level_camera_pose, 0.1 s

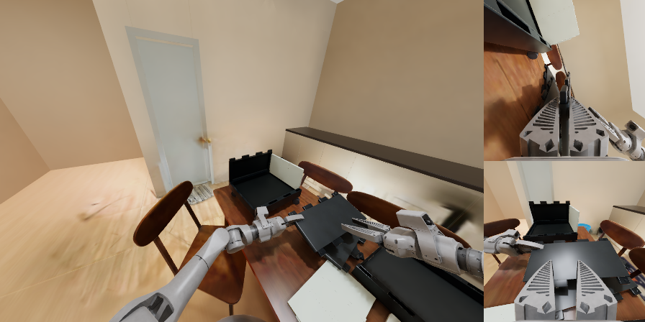R 450 459 376, -35 51 79, 92 0 40, 61. L 289 533 464, 93 7 35, 17 -96 -24, 23. Base. Camera 669, 1 44 90, 100 -2 0
R612615344465551579592500540061 L572633366593507535517404476023 B500500500

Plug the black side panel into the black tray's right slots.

R610613340463550578591501542061 L567628368592509539524410463000
